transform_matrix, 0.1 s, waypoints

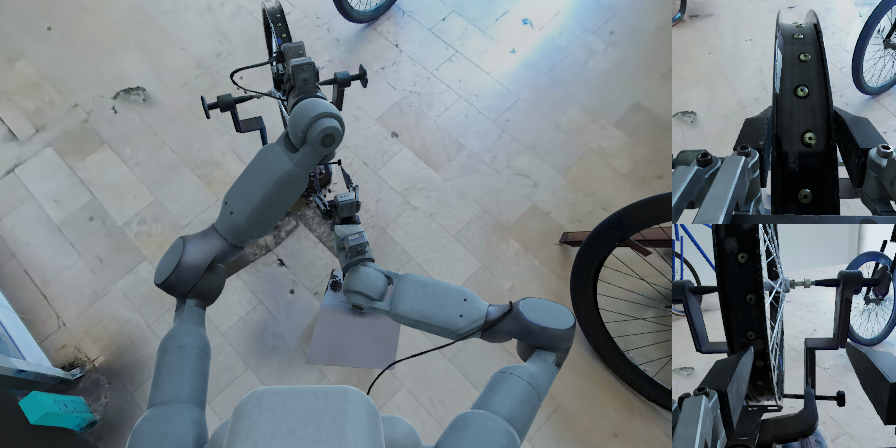R 628 -17 478, 96 25 -7, 25 -97 -2, 63. L 804 69 668, 88 23 -42, 25 -97 -2, 37. Camera 73 -27 1507, 38 0 -92, -1 -100 0
right matrix: 0.075 0.254 0.964 0.628 -0.001 -0.967 0.255 -0.017 0.997 -0.020 -0.072 0.478; gripper: 0.063
left matrix: 0.411 0.247 0.878 0.804 0.087 -0.969 0.232 0.069 0.908 -0.019 -0.419 0.668; gripper: 0.037

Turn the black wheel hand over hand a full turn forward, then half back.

right matrix: 0.087 0.252 0.964 0.630 -0.003 -0.967 0.253 0.012 0.996 -0.025 -0.084 0.451; gripper: 0.064
left matrix: 0.364 0.253 0.897 0.821 0.075 -0.967 0.243 0.078 0.929 -0.021 -0.371 0.675; gripper: 0.033
